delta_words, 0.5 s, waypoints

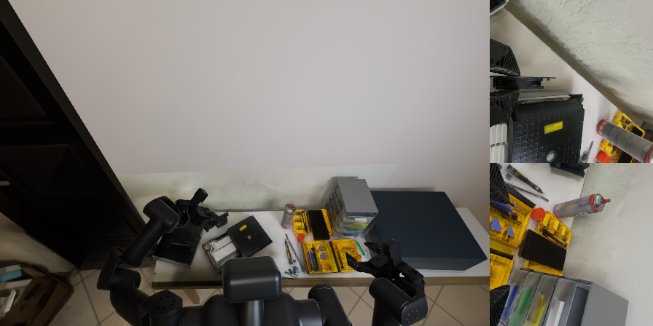R 450 951 390, -34 58 74, 91 1 41, 95. L -126 1049 568, 63 74 25, 53 -17 -83, 15. Camera 1156, 0 74 67, 100 0 0

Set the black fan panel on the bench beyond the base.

L right 36 down 28 away 36 tipnear 6 tipright 4 close 15
